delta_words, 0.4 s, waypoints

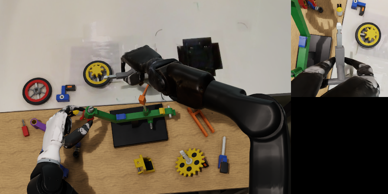R -62 925 412, -40 91 -11, -28 -1 96, 13, tips 14 92 167, 13 124 187, 6 91 124, -8 97 116, -31 110 118. L -159 933 298, 76 42 49, -51 -6 86, 32, tips -12 95 163, -12 149 170, -3 110 116, 11 112 111, 35 114 109. Camera 1118, 0 94 35, 100 0 0

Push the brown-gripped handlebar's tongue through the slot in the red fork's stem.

R left 14 up 12 near 55 tipaway 6 ccw 9 tipright 6 close 13t500500500i500500500 L right 0 tipaway 0 close 32t499500500i500499500
